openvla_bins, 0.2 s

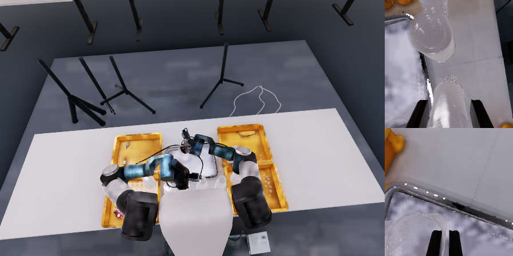R -35 131 1368, -27 14 95, 89 -33 30, 8. L -32 309 1149, 37 51 77, -9 85 -52, 48. Camera 1334, -2 -52 -85

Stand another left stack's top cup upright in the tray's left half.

128 128 128 128 128 128 107 128 128 128 129 128 129 230
